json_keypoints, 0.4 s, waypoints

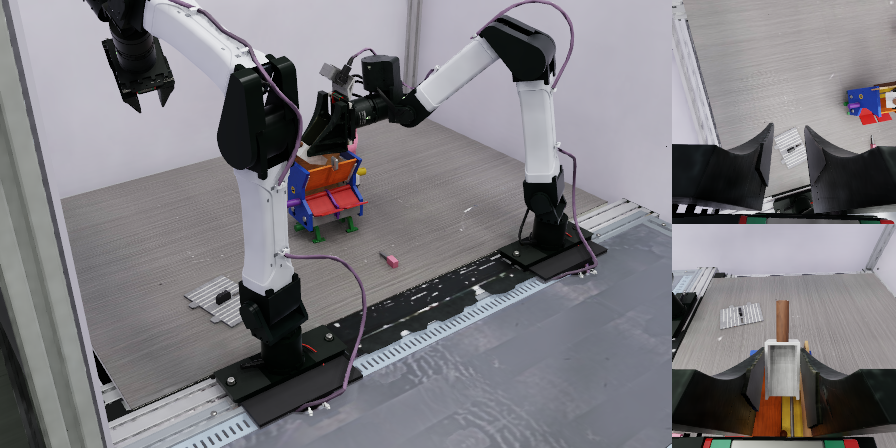R 331 40 190, 6 100 -6, 100 -6 0, 36. L 356 333 334, 68 -26 -68, -22 -96 15, 35. Camera -726 720 745, 71 -50 -50, -58 -82 0
{"right": {"points": [323.6, -79.7, 197.3, 303.3, 41.6, 190.4, 358.9, 38.2, 190.4]}, "left": {"points": [274.2, 364.9, 416.1, 349.9, 306.9, 338.2, 362.1, 359.6, 330.1]}}

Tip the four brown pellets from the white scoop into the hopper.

{"right": {"points": [321.8, -50.0, 264.5, 324.2, 52.4, 201.0, 344.1, 50.7, 202.3]}, "left": {"points": [274.2, 364.8, 416.1, 349.8, 306.5, 338.3, 362.2, 359.7, 330.2]}}
